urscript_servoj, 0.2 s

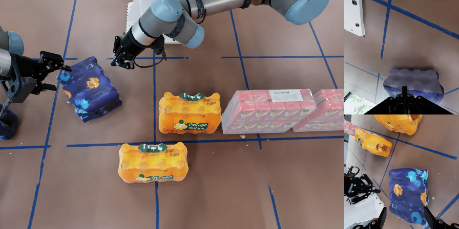R joints 54 -77 95 -52 156 38, 424 -303 174, -29 51 -81, 39 -71 -59, 87. L joints -21 -138 -82 -134 -110 158, 333 -150 133, -1 -61 -79, 91 32 -26, 0. Camera 852 -4 791, -42 7 -90, 6 100 5
servoj([0.9376, -1.3395, 1.6648, -0.9009, 2.7216, 0.6701]) # right
rq_move(2) # right
servoj([-0.3684, -2.4137, -1.4240, -2.3389, -1.9235, 2.7543]) # left
rq_move(254) # left

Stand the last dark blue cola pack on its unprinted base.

servoj([0.8941, -1.3209, 1.5373, -0.7666, 2.6934, 0.6815]) # right
rq_move(1) # right
servoj([-0.3383, -2.4331, -1.2911, -2.4540, -1.8792, 2.7326]) # left
rq_move(255) # left
